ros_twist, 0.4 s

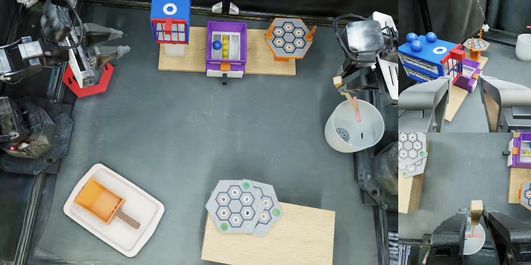R 80 -216 323, -6 44 -90, 99 14 0, 14. L 151 214 270, 49 -83 -27, -86 -51 0, 29. Camera -225 24 916, 29 2 -96, 10 -99 1

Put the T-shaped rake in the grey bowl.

right_twist: {linear: {x: -0.001, y: -0.114, z: 0.020}, angular: {x: 0.34, y: 0.05, z: 0.08}}
right_gripper: {position: 0.000}
left_twist: {linear: {x: 0.000, y: 0.000, z: 0.000}, angular: {x: 0.00, y: 0.00, z: 0.00}}
left_gripper: {position: 0.030}
